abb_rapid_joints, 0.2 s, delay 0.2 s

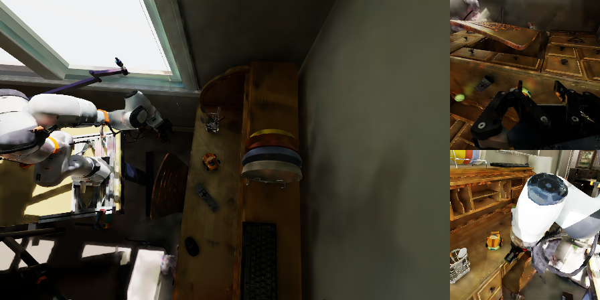R joints -10 6 32 -143 -58 144 80, 475 118 137, 30 -38 -88, 25 92 -32, 60. Camera 739 -320 1270, 3 28 -96, 99 -13 0
MoveAbsJ [-10.4,6.4,31.9,-142.6,-57.8,143.5,80.1], vmax, fine, tool0;
g_MoveTo 60.3;

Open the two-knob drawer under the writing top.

MoveAbsJ [-4.7,21.6,29.4,-134.3,-74.8,138.3,95.5], vmax, fine, tool0;
g_MoveTo 60.0;
